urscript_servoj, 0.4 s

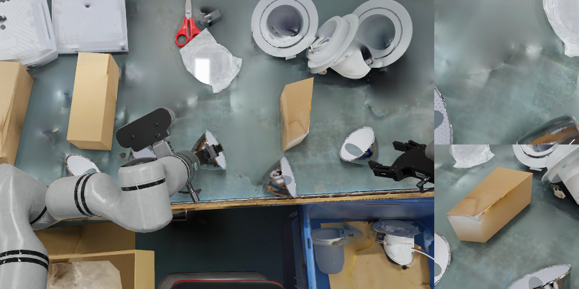R joints 4 67 -70 -97 -91 -87 149, 343 -345 98, 43 35 -83, 59 -80 -4, 64. L joints -65 -98 113 109 129 102 -286, 350 27 72, 36 -20 -91, 35 -88 33, 55. Camera 152 1 864, 27 -1 -96, 0 -100 1
servoj([0.0763, 1.1677, -1.2219, -1.7016, -1.5867, -1.5139, 2.6090]) # right
rq_move(0) # right
servoj([-1.1361, -1.7190, 1.9766, 1.9031, 2.2525, 1.7836, -4.9957]) # left
rq_move(36) # left

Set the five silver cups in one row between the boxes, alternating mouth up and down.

servoj([0.0911, 1.1313, -1.2731, -1.8649, -1.6895, -1.5009, 2.2734]) # right
servoj([-1.2933, -1.6515, 2.1464, 1.8215, 2.2730, 1.7722, -4.6370]) # left
rq_move(50) # left
